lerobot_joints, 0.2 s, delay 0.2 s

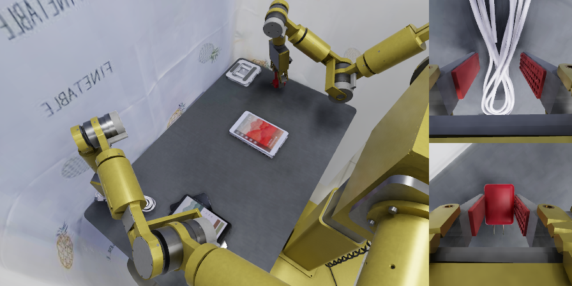R joints -58 99 -109 87 -6 -131 -36, 450 -410 59, -13 -18 -97, -81 59 -1, 35. L joints -148 -90 132 -41 -34 91 -47, 617 349 46, 0 0 -100, 36 -93 0, 51. Camera 187 444 876, 32 -44 -84, -82 -58 0
{"right_j1.pos": -57.9, "right_j2.pos": 98.7, "right_j3.pos": -109.3, "right_j4.pos": 87.3, "right_j5.pos": -5.6, "right_j6.pos": -130.7, "right_j7.pos": -36.3, "right_grip.pos": 42, "left_j1.pos": -147.7, "left_j2.pos": -90.3, "left_j3.pos": 132.0, "left_j4.pos": -41.2, "left_j5.pos": -34.2, "left_j6.pos": 90.7, "left_j7.pos": -47.2, "left_grip.pos": 61}

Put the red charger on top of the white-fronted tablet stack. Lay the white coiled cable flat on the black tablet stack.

{"right_j1.pos": -53.1, "right_j2.pos": 103.0, "right_j3.pos": -125.7, "right_j4.pos": 79.7, "right_j5.pos": 10.1, "right_j6.pos": -126.5, "right_j7.pos": -16.1, "right_grip.pos": 36, "left_j1.pos": -147.7, "left_j2.pos": -90.3, "left_j3.pos": 132.0, "left_j4.pos": -41.2, "left_j5.pos": -34.2, "left_j6.pos": 90.7, "left_j7.pos": -47.2, "left_grip.pos": 54}
